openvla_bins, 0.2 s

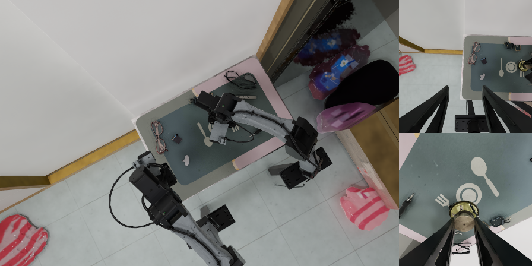R 87 -50 1223, 1 14 99, -98 -21 4, 36. L -146 126 1030, -23 -29 93, 86 -51 6, 58. Camera 1288, 0 -13 -99

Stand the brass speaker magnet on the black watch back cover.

143 127 132 128 128 128 85 128 128 128 128 128 128 153
